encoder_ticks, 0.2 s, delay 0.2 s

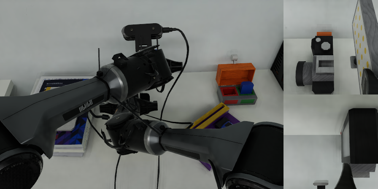R joints 56 137 -101 -78 46 -73, 451 83 80, 86 2 -51, -2 100 1, 54. L joints -43 116 -95 49 43 -71, 474 24 173, 75 -1 -66, 0 -100 1, 14. Camera 6 29 581, 67 3 -74, 0 -100 -4
2684,3601,899,1163,2574,1217,54,1561,3363,963,2606,2536,1244,14

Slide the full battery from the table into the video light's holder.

2662,3635,853,1166,2559,1199,55,1570,3358,989,2620,2521,1232,0
